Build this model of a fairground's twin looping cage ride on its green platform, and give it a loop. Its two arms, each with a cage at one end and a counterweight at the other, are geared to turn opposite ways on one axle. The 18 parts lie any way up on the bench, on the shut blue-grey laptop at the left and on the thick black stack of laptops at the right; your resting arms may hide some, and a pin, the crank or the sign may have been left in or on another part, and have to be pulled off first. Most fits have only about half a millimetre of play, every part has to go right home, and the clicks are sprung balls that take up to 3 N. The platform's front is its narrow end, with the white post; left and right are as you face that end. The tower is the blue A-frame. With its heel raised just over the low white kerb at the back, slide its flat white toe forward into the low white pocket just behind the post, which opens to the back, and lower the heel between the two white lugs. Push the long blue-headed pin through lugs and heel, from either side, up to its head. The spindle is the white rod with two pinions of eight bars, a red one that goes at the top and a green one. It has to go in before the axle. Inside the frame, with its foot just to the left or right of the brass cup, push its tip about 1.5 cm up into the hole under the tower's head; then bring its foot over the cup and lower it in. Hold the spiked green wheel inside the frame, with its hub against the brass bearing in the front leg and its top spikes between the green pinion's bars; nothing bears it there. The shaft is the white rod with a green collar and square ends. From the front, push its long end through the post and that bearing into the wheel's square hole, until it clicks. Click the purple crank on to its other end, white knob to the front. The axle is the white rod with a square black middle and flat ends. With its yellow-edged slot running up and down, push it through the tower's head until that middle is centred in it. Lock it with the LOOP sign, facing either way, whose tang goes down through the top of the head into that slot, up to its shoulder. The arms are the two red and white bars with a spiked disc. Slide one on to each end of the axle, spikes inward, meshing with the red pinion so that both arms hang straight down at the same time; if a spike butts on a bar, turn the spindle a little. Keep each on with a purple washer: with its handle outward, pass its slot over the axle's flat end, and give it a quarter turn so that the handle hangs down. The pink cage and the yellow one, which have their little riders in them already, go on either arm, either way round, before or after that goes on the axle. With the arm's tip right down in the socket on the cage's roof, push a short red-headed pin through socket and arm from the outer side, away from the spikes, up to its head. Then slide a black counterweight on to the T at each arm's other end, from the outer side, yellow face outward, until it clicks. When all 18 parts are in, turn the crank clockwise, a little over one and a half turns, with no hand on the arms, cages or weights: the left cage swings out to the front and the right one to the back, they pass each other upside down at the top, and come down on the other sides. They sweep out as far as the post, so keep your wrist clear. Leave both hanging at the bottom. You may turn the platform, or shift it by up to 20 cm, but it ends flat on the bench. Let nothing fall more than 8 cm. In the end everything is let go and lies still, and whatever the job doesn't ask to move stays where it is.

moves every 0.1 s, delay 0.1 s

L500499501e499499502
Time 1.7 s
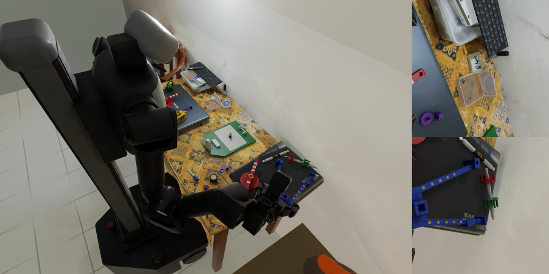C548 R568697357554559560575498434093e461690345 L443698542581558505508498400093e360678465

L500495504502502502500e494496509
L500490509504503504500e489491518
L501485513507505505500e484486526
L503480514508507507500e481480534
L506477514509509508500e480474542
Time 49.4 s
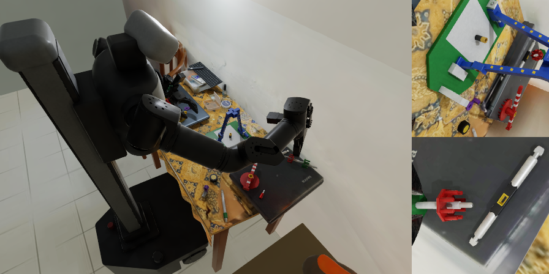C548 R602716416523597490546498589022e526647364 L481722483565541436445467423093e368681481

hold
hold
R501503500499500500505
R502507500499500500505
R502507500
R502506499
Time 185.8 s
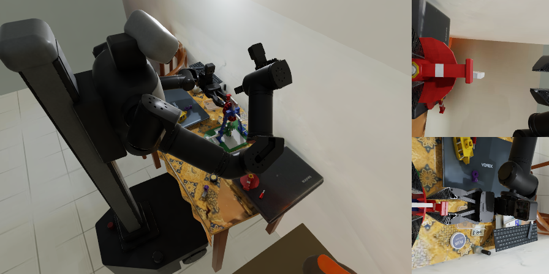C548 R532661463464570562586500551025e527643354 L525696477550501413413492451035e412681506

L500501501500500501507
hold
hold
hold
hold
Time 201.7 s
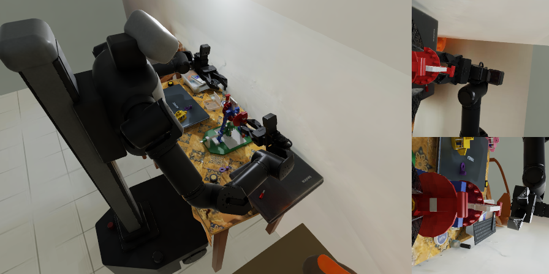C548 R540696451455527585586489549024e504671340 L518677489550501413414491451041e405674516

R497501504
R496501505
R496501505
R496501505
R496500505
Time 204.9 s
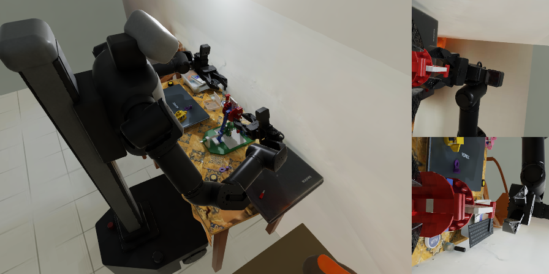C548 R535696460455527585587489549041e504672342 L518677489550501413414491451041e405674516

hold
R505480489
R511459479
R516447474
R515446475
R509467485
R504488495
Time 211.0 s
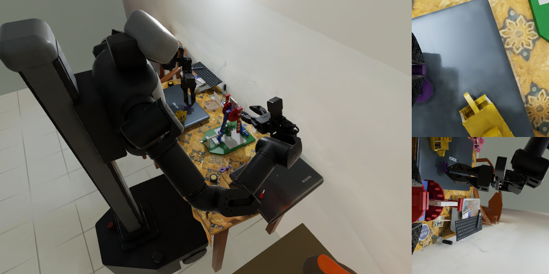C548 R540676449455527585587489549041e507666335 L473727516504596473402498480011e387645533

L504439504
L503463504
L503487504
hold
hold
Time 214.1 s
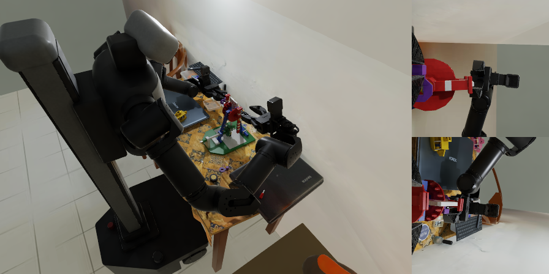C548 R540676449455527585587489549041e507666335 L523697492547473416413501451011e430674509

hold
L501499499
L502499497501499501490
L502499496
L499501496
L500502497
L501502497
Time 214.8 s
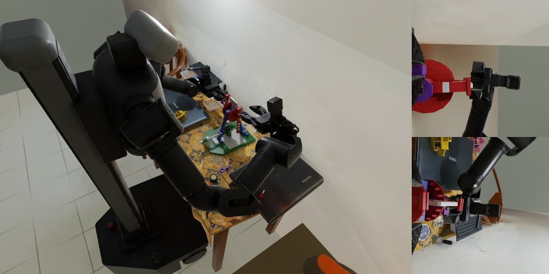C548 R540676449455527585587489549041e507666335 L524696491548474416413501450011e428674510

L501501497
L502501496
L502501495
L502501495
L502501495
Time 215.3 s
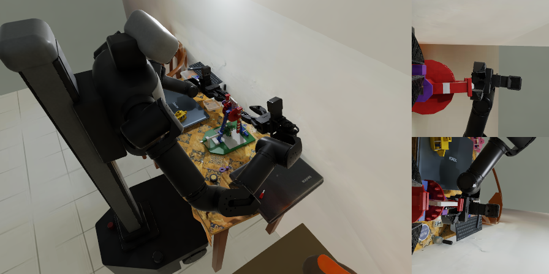C548 R540676449455527585587489549041e507666335 L525696490548475416413501450011e428674510

L502501495
L502501495
L502500496
L502500496e498498503
L502500495
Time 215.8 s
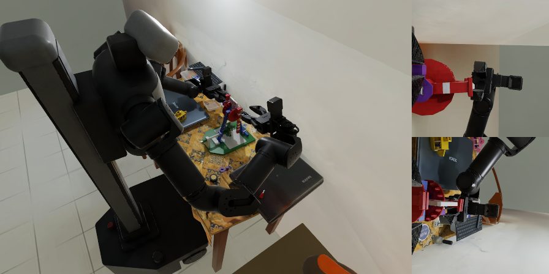C548 R540676449455527585587489549041e507666335 L526696488548474416413501450011e428674509

L501501495
L501500497
hold
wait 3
L500502500497500507490
L500503500493500514490
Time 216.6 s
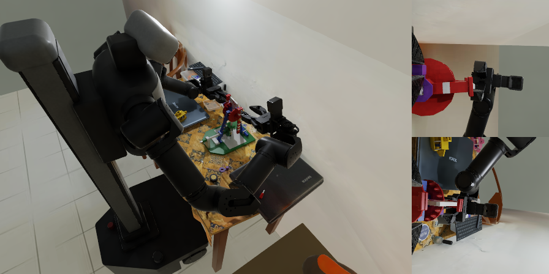C548 R540676449455527585587489549041e507666335 L527697487549475417414496450011e427674511

L497504499492501516490
L496504499491501515490
L497504499491500515490
L497505498491500515490
L496504498491501515490
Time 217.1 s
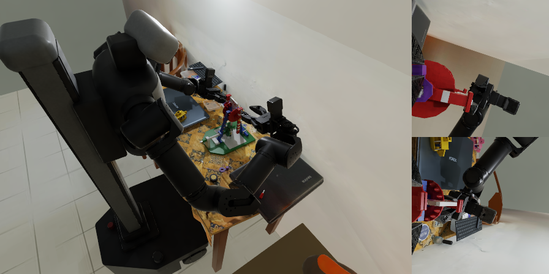C548 R540676449455527585587489549041e507666335 L527699487556477420418467452011e419672516

L496504498491501515490
L496503498492500515490
L496503498492500516490
L495503498491501516490
L496503498491501515490
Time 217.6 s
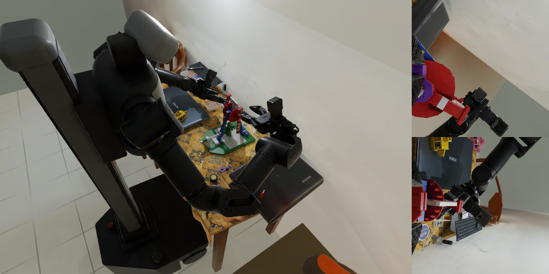C548 R540676449455527585587489549041e507666335 L525700486562481424432439460011e413668521

L496503498491500515490
L496502498492500515490
L496502498492500515490
L496501498491500515490
L497500499495501508490
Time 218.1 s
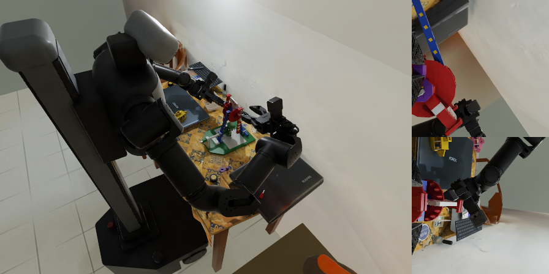C548 R540676449455527585587489549041e507666335 L524702485567487427455415473011e409664524

L497500499495501508490
L497501499493500513490
L498501499495500509490
L498499499495500508490
L497500498493500512490
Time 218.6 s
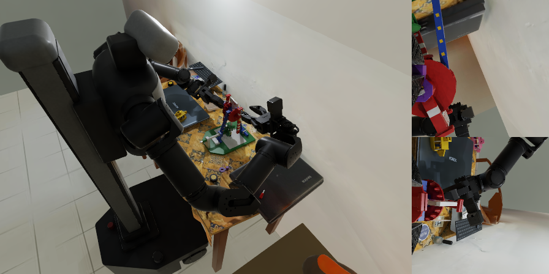C548 R540676449455527585587489549041e507666335 L523703485569491428468407481011e408663526

L497499499495500509490
L497499499495500509490
L497499499492500513490
L498499499495501509490
L498499500495501508490
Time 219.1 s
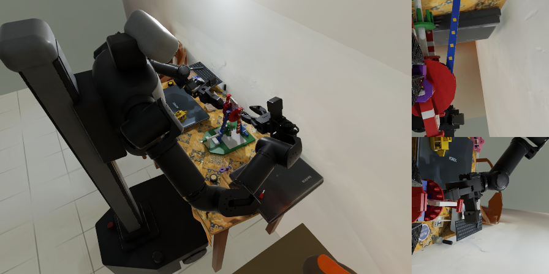C548 R540676449455527585587489549041e507666335 L521703484570497428489401493011e408661527

L497500499493500512490
L498500499495500509490
L499500500499500503490
hold
hold
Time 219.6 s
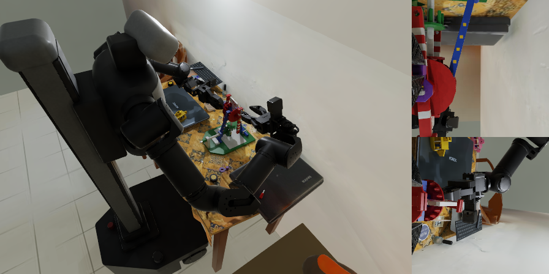C548 R540676449455527585587489549041e507666335 L521703484570501428500400499011e408660528

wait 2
L500499500499500500514
L500499500499500500514
L500500500500500500512
L500500500500500500505
hold
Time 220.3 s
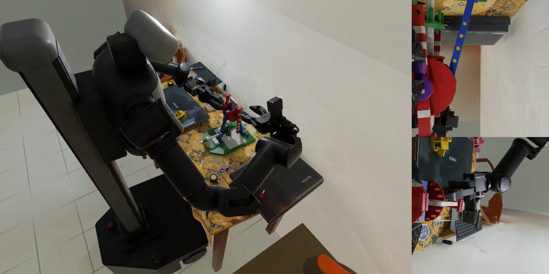C548 R540676449455527585587489549041e507666335 L521703484570501428500400499024e408660528

hold
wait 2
L496501504
L492501508
L486485516
L481468520
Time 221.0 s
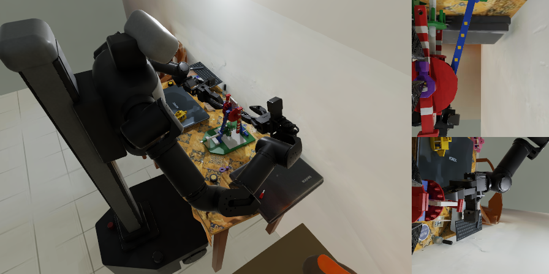C548 R540676449455527585587489549041e507666335 L518701486570500428501400500024e405657530

L480458522
L480458521
L488476512
L496493504
hold
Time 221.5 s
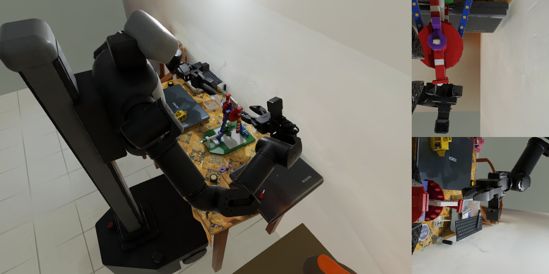C548 R540676449455527585587489549041e507666335 L511686494570501429500400499024e397648534

hold
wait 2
R497502500499499498500e500500500
R491508498497496494500e499501499
R483516496494493489500e498502499
R478523494491491483500e497502499
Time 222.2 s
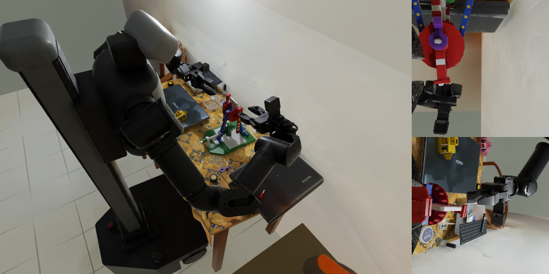C548 R537679448454535581583484554041e507666335 L511686494570501428500400499024e397648534

R476527491489488479500e496503498
R478529487487487477500e496503499
R483528485487488476500e495503498
R487524483487489475500e495504498
R493521482487490476500e495503498
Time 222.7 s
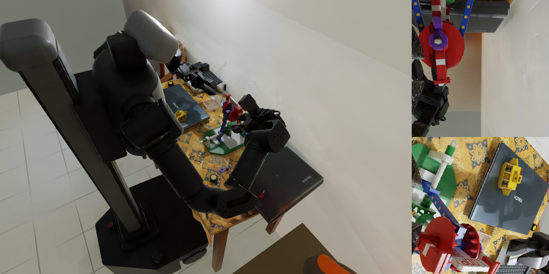C548 R528694441462571559559469575041e505667334 L511686494570501428500400499024e397648534

R497515484489491478500e496503498
R501511486491493481500e496502498
R502506489493495485500e497502499
R501503494496498491500e498501499
R499501498499499497500e499501499
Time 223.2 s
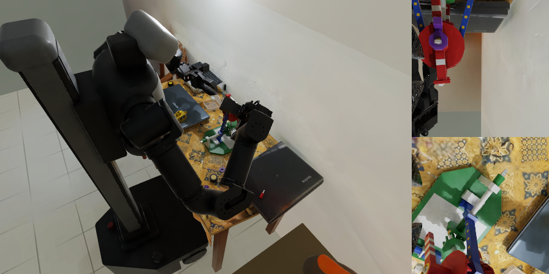C548 R529699435481588544541466585041e503668334 L511686494570501428500400499024e397648534

hold
hold
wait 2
R501502499499500499500e500500500
R500509497497500497500e499501499
R499518494495499494500e497502498
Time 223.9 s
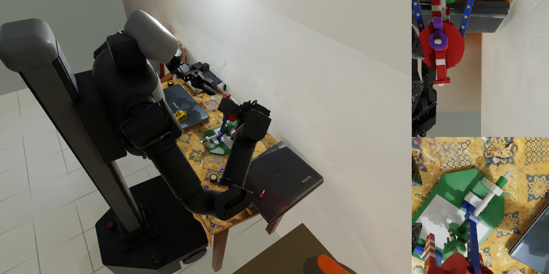C548 R529701434483589543540466585041e502669333 L511686494570501428500400499024e397648534

R497526491492497492500e495503497
R496532488490496490500e493504497
R494535486489495488500e491504495
R492536483489494486500e490504493
R491535482489493485500e489504493
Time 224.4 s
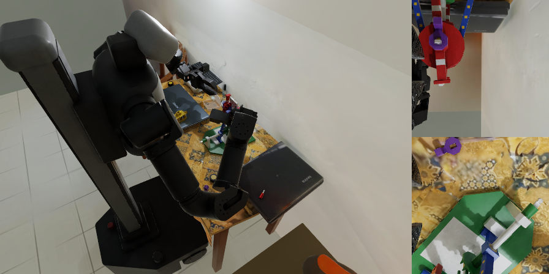C548 R529716427501597526528475593041e499670331 L511686494570501428500400499024e397648534

R490533482488492484500e488505493
R489530483489490484500e488505494
R487525484490490485500e488504493
R487520485491490485500e488503493
R485515489492490485500e488503494
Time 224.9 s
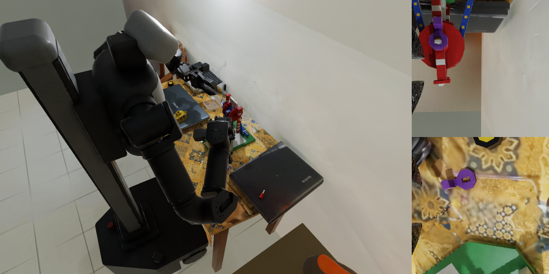C548 R526729419525596511509487599041e494672328 L511686494570501428500400499024e397648534

R485512490493490487500e489503494
R485508492494491489500e490502494
R488505494495492490500e492501495
R488503497497493492500e493501496
R491502497498495494500e494501496
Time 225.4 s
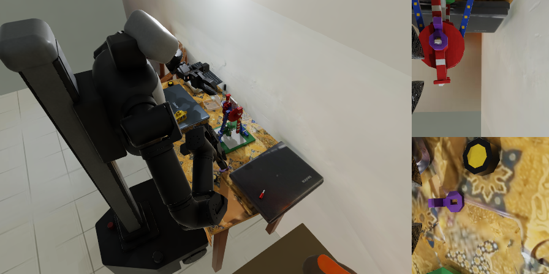C548 R521733414547588506491498600041e489673325 L511686494570501428500400499024e397648534

R493501499499497497500e496500498
R496500500e499500499
hold
hold
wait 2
R501503501500500499486
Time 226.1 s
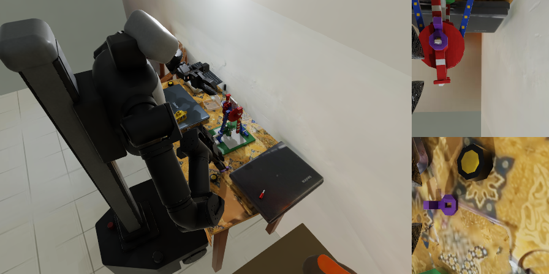C548 R519733414549587506489499599041e488674324 L511686494570501428500400499024e397648534

R503506501500500499486
R502508500500500500489
R502506500
R502506500499500500494
R503505501500500500495
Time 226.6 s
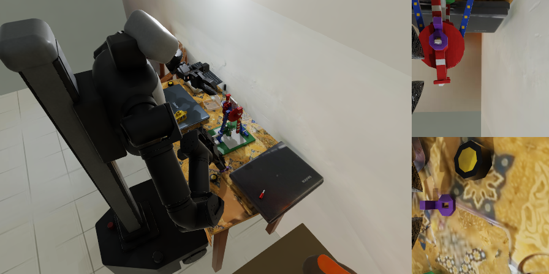C548 R520736414550587506489500599027e487674325 L511686494570501428500400499024e397648534

R503504502
R504504501
R504504500
R504504500
R504504501
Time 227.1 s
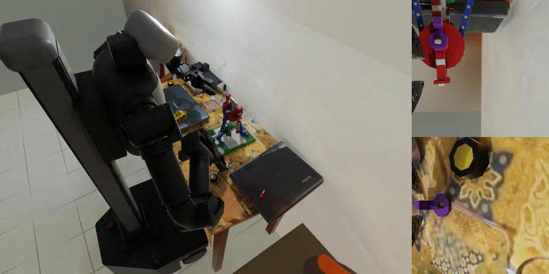C548 R521738414550587506488499599024e487674325 L511686494570501428500400499024e397648534

R504504501
R504503501
R504503501
R504503502
R504503502
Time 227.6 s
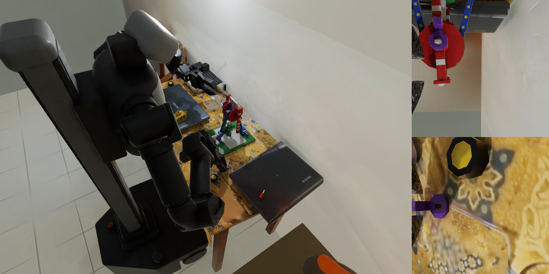C548 R523740414550587506488500599024e487674325 L511686494570501428500400499024e397648534

R503503502
R502502501
hold
hold
hold
R501499501500500500476
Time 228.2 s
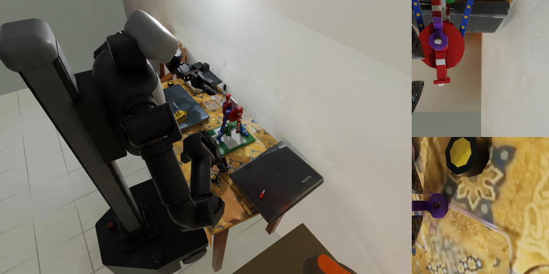C548 R523741414550587506489499599024e487674325 L511686494570501428500400499024e397648534

R500499501500500500476
R500500500500500500484
R500500500500500500489
R500500499499500500489
R500500499499500500489
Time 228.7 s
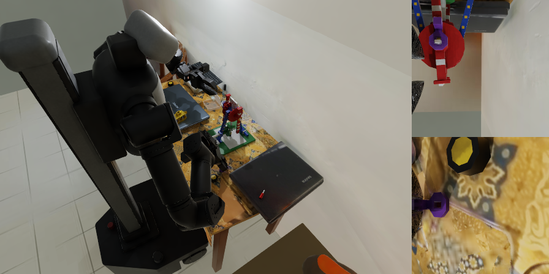C548 R523741415550586506488500599011e488674325 L511686494570501428500400499024e397648534

R500476500
R500453500
R503439503
R503439502
R503462502
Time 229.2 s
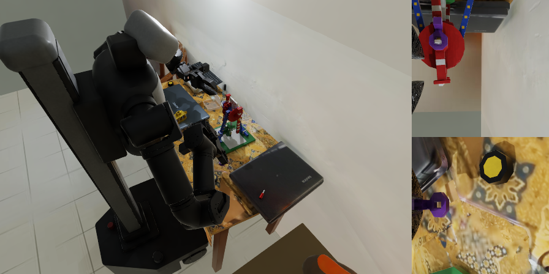C548 R522721414549587505489501599011e492672326 L511686494570501428500400499024e397648534

R504486503
hold
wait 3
R502500501e500500499
R507501506502499499490e500501501
R514501513504498498490e499502502
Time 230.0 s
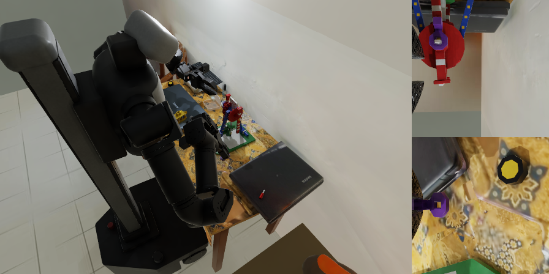C548 R524718416550586507487499599011e494672327 L511686494570501428500400499024e397648534

R520501518506497498490e499504504
R526502524507496498490e499505507
R530502526508496498490e500506509
R534502529509495498490e500506510
R537501530510495498490e500507512
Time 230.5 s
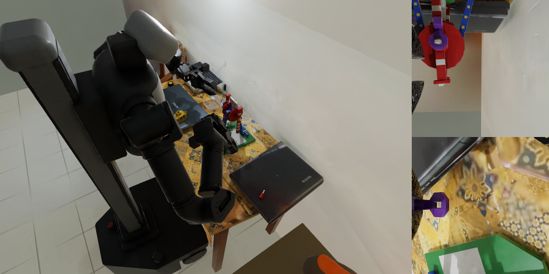C548 R537719429552582523478487597011e494674330 L511686494570501428500400499024e397648534

R538501529511494500490e499508513
R536501528512494501490e499508513
R535501525513494503490e499507514
R530502522513493505490e498508515
R527501519515494507490e498508515
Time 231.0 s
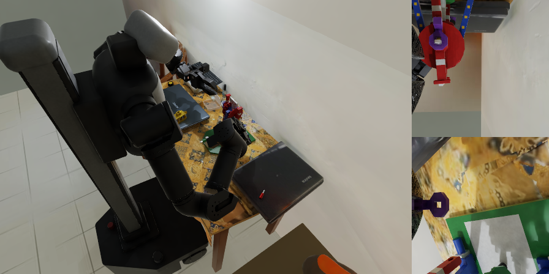C548 R553720444543576548465465587011e493678337 L511686494570501428500400499024e397648534

R521500517517495509490e498507515
R515499514517495510490e497507515
R509497512519494512490e497507516
R504493509520495513490e497506515
R501489505521496514490e497506514
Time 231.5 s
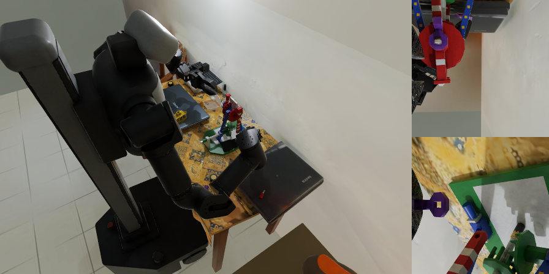C548 R557719453521562576466432565011e491681345 L511686494570501428500400499024e397648534

R495484505522496515490e496506514
R494481502523497515490e496505513
R492476500524498514490e496505512
R492476497522498514490e495504511
R491476495521498513490e496504510
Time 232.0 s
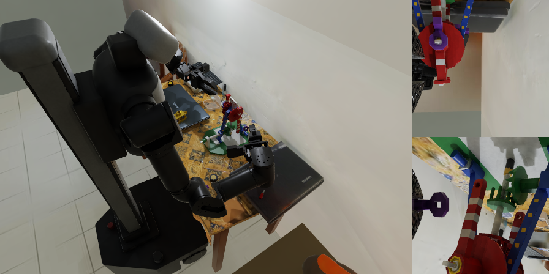C548 R551708454501528596484405528011e489684351 L511686494570501428500400499024e397648534

R494476494519500511490e496503508
R495478493516500510490e496503507
R495482493514500508490e497502506
R499486494510500506490e498501504
R499492496506500503490e499501503
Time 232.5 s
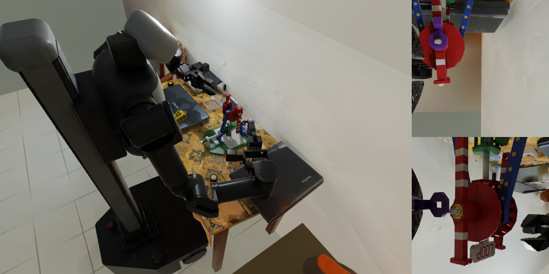C548 R548697452497501600499400501011e488685354 L511686494570501428500400499024e397648534

R501496498503501501490e499500501
hold
hold
hold
hold
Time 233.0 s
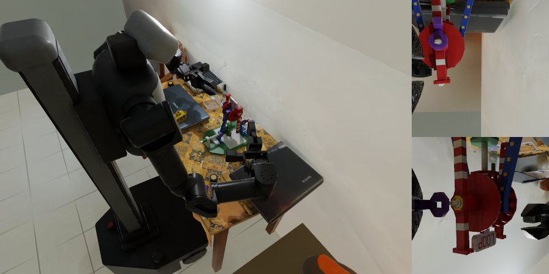C548 R548696451498498600500400498011e487685355 L511686494570501428500400499024e397648534

R498501501
R497501502499502500490
R496501503
R496500503500502499490e492501485
R498500502e496498480
R492504503
